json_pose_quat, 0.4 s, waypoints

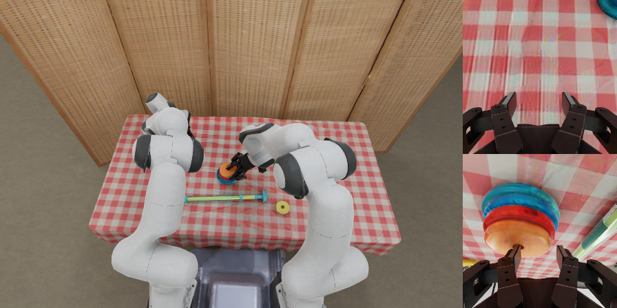R 487 51 74, -9 68 -73, -98 -18 -5, 47. L 688 273 55, 0 -42 -91, -100 -1 1, 59. Camera -182 23 1198, 57 2 -82, 5 -100 1
{"right": {"position": [0.487, 0.051, 0.074], "rotation": [0.252, -0.720, 0.588, 0.268], "gripper": 0.047}, "left": {"position": [0.688, 0.273, 0.055], "rotation": [0.155, 0.694, -0.687, 0.152], "gripper": 0.059}}

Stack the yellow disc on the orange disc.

{"right": {"position": [0.487, 0.050, 0.091], "gripper": 0.050}, "left": {"position": [0.688, 0.296, 0.055], "rotation": [0.156, 0.694, -0.687, 0.150], "gripper": 0.085}}
